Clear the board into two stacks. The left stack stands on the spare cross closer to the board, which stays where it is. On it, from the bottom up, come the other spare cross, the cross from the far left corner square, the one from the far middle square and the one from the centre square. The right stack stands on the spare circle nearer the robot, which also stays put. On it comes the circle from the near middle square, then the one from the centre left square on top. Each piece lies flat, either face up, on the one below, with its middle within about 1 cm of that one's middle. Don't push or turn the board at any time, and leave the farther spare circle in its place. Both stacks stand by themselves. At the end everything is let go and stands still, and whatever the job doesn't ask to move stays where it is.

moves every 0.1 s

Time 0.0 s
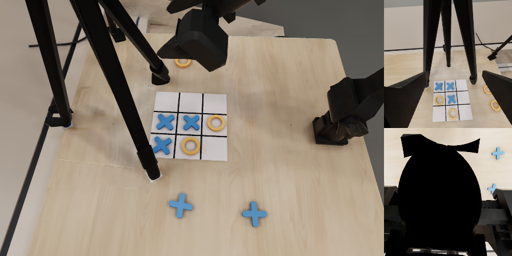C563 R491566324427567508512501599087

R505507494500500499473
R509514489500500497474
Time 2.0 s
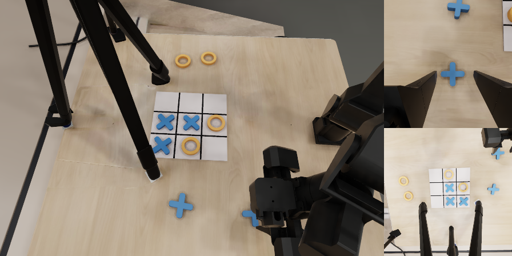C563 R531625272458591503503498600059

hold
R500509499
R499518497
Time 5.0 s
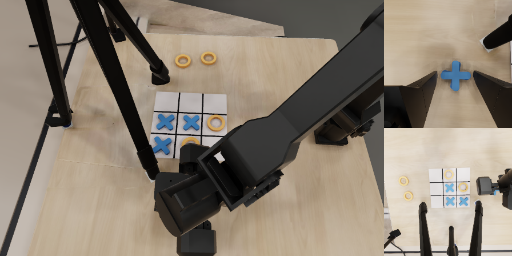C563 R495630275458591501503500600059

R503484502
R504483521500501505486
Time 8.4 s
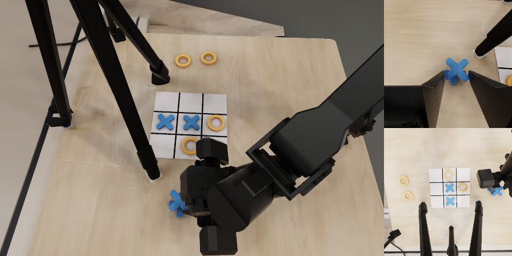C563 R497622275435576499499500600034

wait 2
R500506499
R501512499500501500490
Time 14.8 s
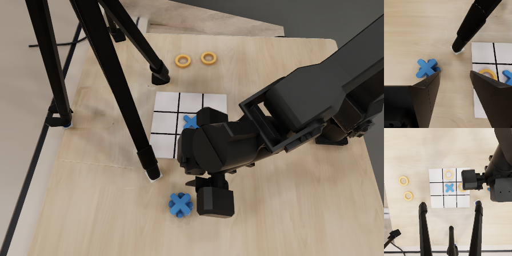C563 R499620292443582501503500600047

R506510561
R506511561501500500500
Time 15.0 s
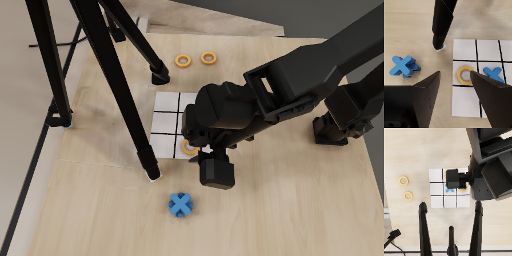C563 R501622304443582501503500600047

R505512556
R505513549501500500500
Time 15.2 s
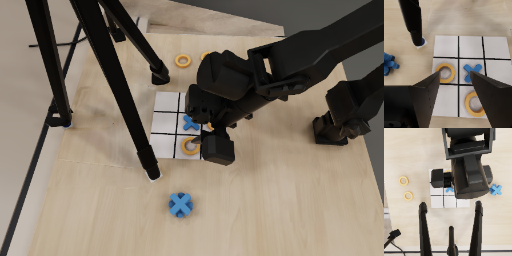C563 R502625315443582501503500600047

R503510535
R502508524
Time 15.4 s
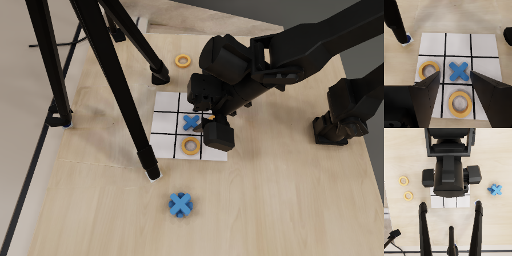C563 R502626321443582502503500600047

R502504511
R501502504
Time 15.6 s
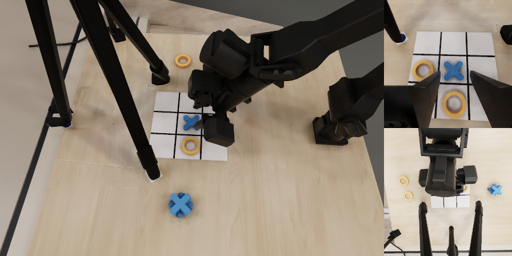C563 R503627323443582501503500600047

hold
hold
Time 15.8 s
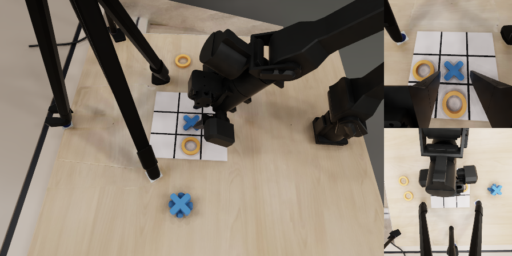C563 R503627323443582501503500600047

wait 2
R500508500
R500515499
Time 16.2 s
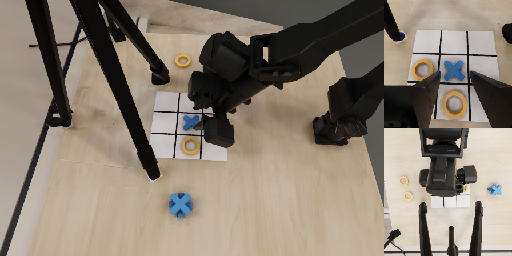C563 R503629323443582501503500600047

R501513499
R500507500
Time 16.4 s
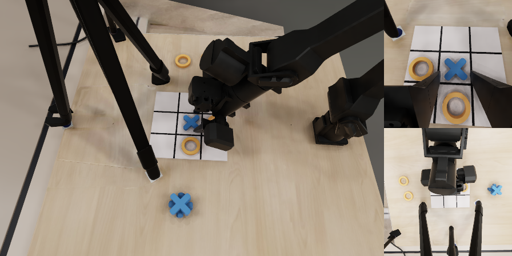C563 R503631322443582501502500600047

R500501501500499500460
R501499500500499500460
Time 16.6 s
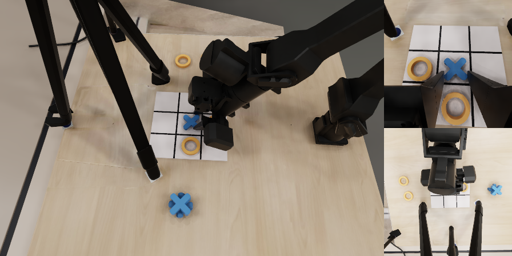C563 R503631323443582501502500600034

R501490499500500500465
R500482498500500500468
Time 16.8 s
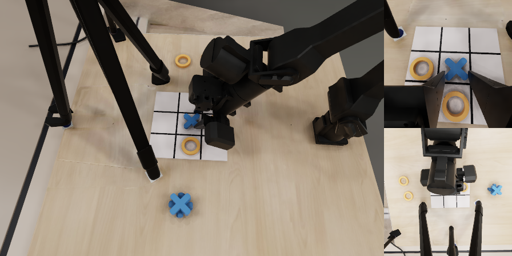C563 R503629322443582501502500600032

R498472483500500500468
R497467468500500500468
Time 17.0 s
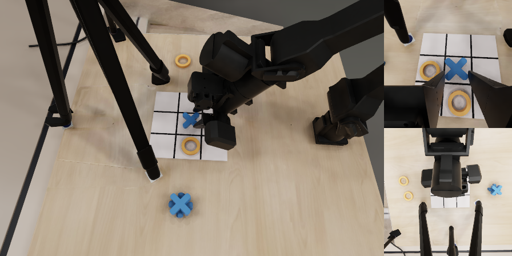C563 R502623318443582501501500600032

R496473451
R494482441
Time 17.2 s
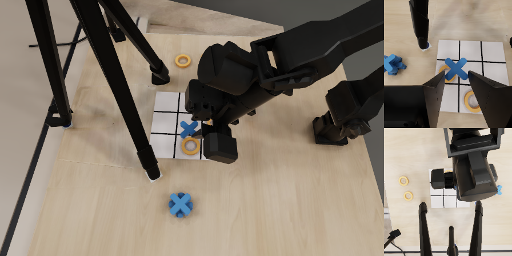C563 R501618308443582501501500600032

R494491435
R494496435499500500490
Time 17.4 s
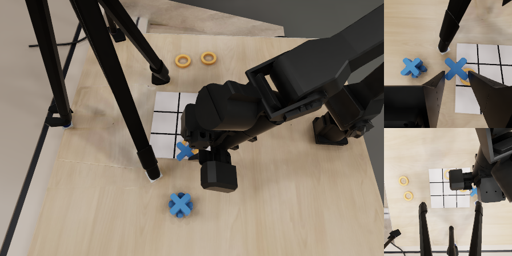C563 R500617295443582501501499600032

R495500441
R495502447
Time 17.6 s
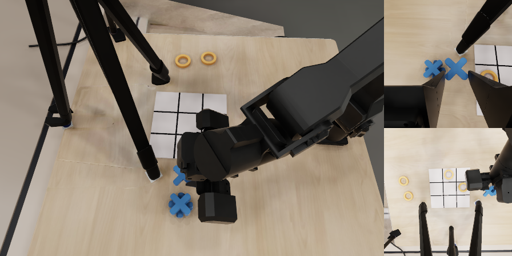C563 R499617284443582501501499600032

R496503462
R498502473
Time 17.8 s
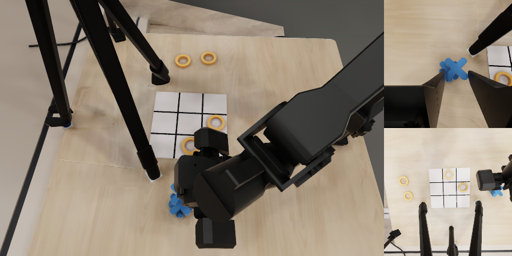C563 R498618277443582501501499600032

R499501488
R500500496
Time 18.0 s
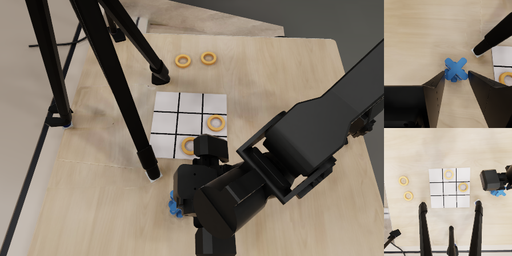C563 R498618274443582501501499600032

hold
hold
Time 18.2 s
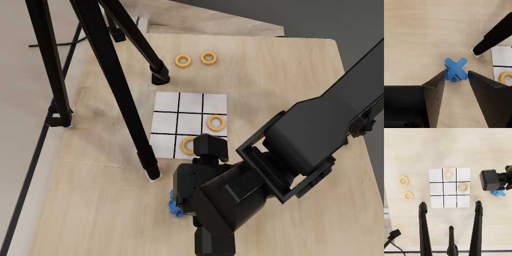C563 R498618275443582502501499600032

hold
R499506500499501500490
R499512500
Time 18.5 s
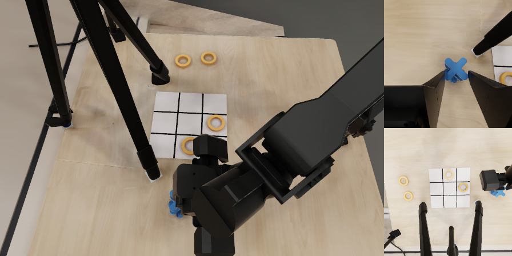C563 R497619275443582502502499600032

R500513501
R500510500
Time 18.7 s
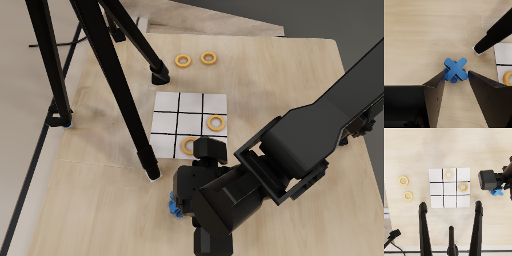C563 R497622275443582502502500600032

R500506500500500499521
R501504500500500499521
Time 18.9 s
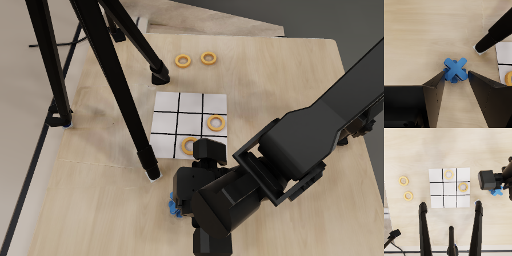C563 R497623275443582502502500600042

R501493502500500500520
R502484504
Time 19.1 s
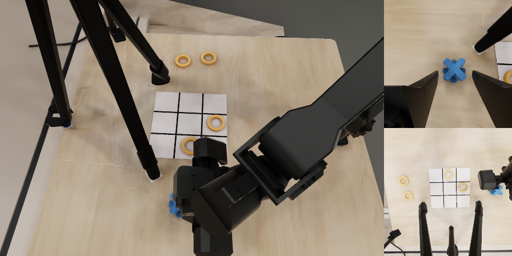C563 R498621275443582502502500600053

R508486524500502500500
R514493541500504500500
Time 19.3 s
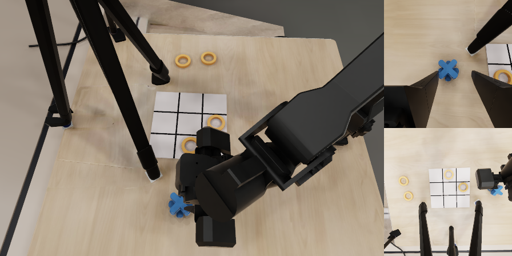C563 R499618281443582502504500600052

R519504555501505500500
R520508559500505500500
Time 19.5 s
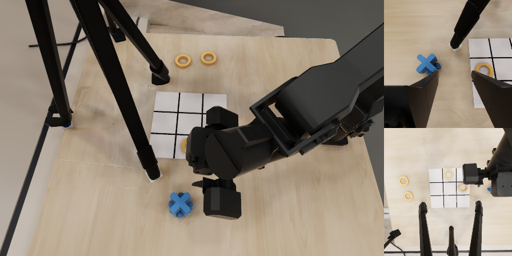C563 R503619292443582505508500600052

R521513561500506499500
R520515560501506500500
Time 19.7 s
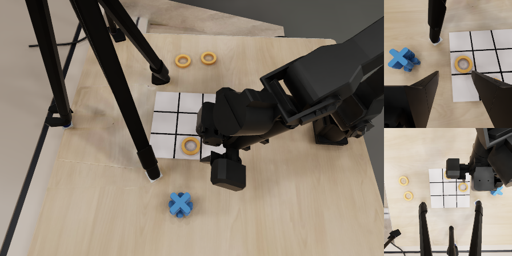C563 R508621304444582507513500599052

R518516554501505500500
R516516549501505500500
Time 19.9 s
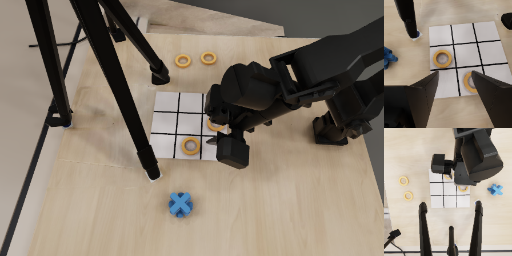C563 R511624315444582510517500599052

R512512536500503500500
R509510524500502500500
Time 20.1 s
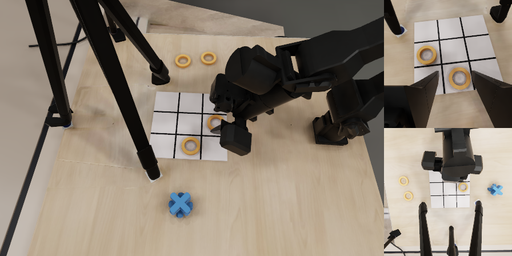C563 R514627321444582510518500598052

R504505510
R502502503
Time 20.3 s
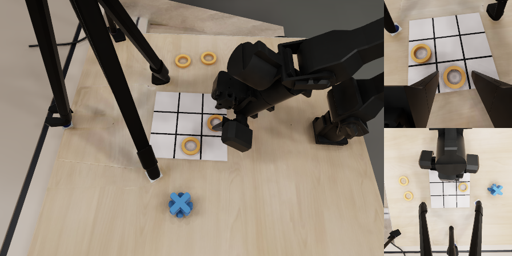C563 R514627323444582511519500598052

hold
hold
R500508500
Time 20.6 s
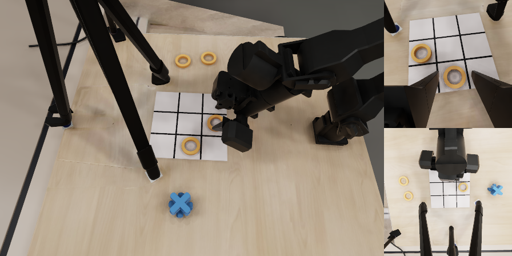C563 R514628323444582511519500598052

R499515500
R500513501
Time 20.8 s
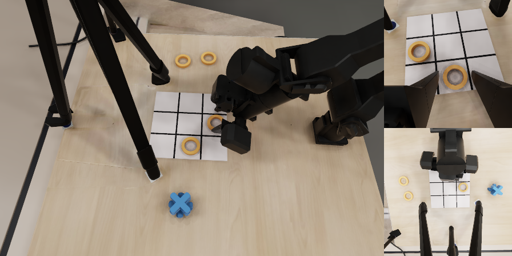C563 R514630323444582511519500598052

R500507500
R501502500500500499460
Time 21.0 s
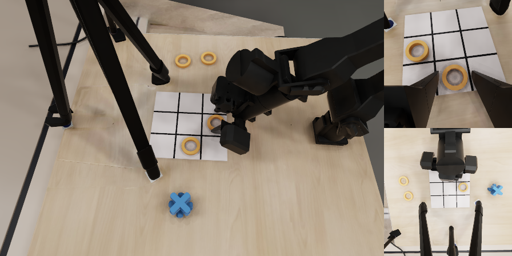C563 R514631323444582511519500598046

R501500500500500500460
R500490502500500500461
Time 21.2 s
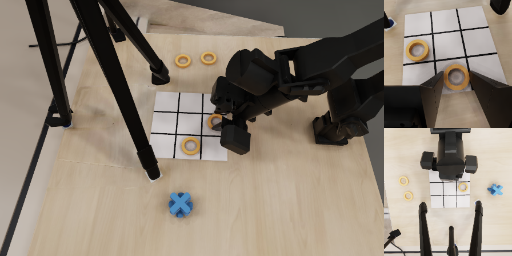C563 R514631323444582511519500598036

R500483504500500500464
R499481524501500500464
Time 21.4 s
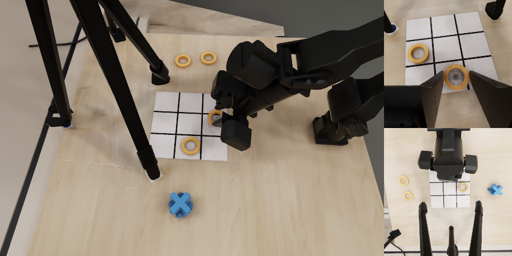C563 R514627325444582511520500598036

R498484541501500500464
R496489556
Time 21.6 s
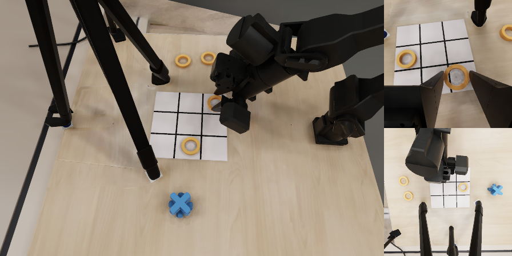C563 R514624334444582512520500598036

R496494561
R496498564
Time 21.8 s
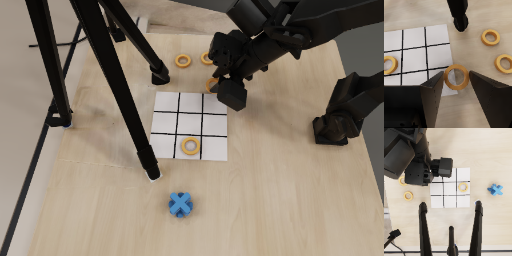C563 R513624347444582511520500598036

R496500563501499500490
R496501558
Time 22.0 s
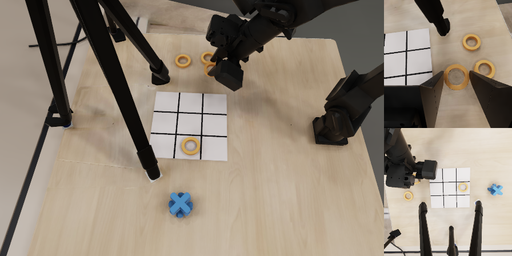C563 R512624359444582511520501598036

R497502553
R497502539
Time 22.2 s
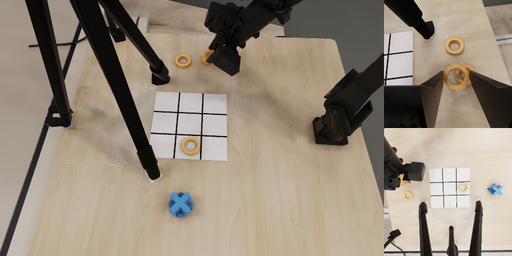C563 R512624369444582511519500598036

R498502527
R499501512
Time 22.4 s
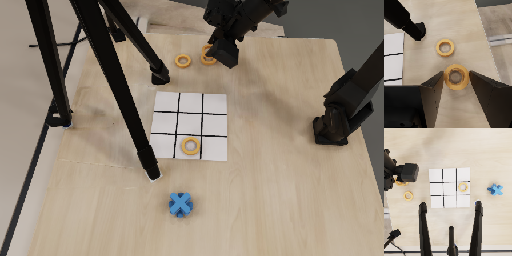C563 R511625373444582510519501598036

R500500504
hold
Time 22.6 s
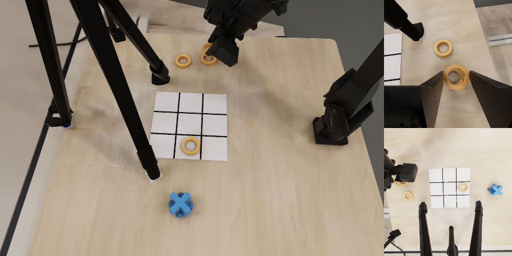C563 R511625373444582510519501598036

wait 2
R500506499501500500490
R499513498
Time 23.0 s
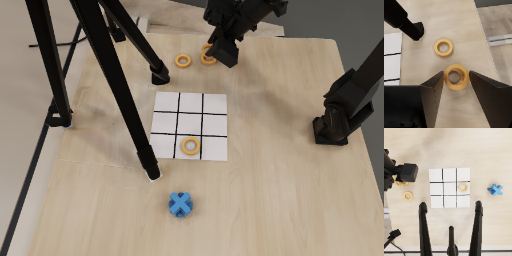C563 R511626373444582511519500598036

R499513498
R500510500
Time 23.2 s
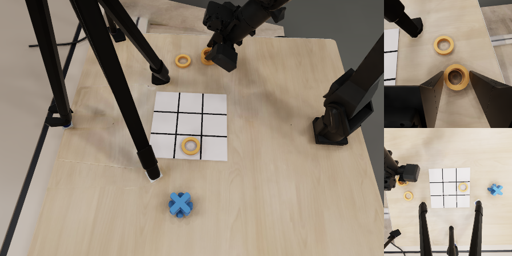C563 R511629373444582511519500598036

R500506500500499500518
R501504500500499500518
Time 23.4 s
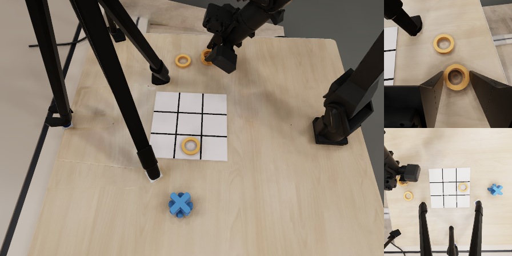C563 R511630373444582510518500598044

R500492498500500500517
R499482496
